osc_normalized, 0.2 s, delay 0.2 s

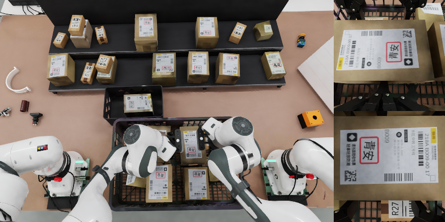R 80 -155 72, -2 17 -99, 100 3 -1, 89. L 73 -16 84, 1 -48 -88, -100 -3 0, 0. Camera -90 32 1040, 34 0 -94, -1 -100 -1

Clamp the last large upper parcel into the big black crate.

[0.004, -0.092, -0.007, -0.038, 0.004, -0.018, -0.99, 0.010, 0.074, -0.036, 0.021, -0.002, 0.006, 1.00]
